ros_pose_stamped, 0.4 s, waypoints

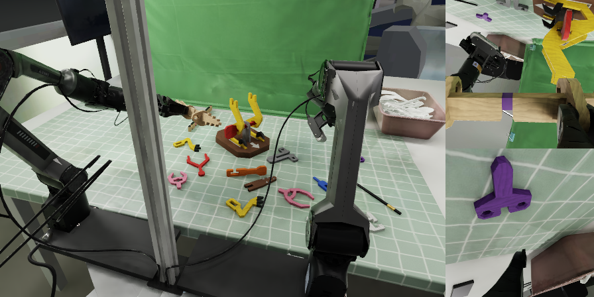R 501 -354 93, 52 -49 -70, 83 47 30, 82. L 278 117 192, 59 -72 -37, 69 69 -23, 8. Camera -390 -207 531, 81 25 -54, 29 -96 0
right_pose: {position: {x: 0.5011, y: -0.3539, z: 0.0930}, orientation: {x: 0.513, y: 0.766, z: -0.061, w: 0.384}}
right_gripper: {position: 0.0824}
left_pose: {position: {x: 0.2778, y: 0.1171, z: 0.1917}, orientation: {x: 0.256, y: 0.788, z: -0.301, w: 0.472}}
left_gripper: {position: 0.0080}

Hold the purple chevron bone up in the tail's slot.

right_pose: {position: {x: 0.4737, y: -0.3712, z: 0.0550}, orientation: {x: 0.501, y: 0.788, z: -0.193, w: 0.301}}
left_pose: {position: {x: 0.2781, y: 0.1169, z: 0.1912}, orientation: {x: 0.256, y: 0.789, z: -0.300, w: 0.472}}
left_gripper: {position: 0.0000}
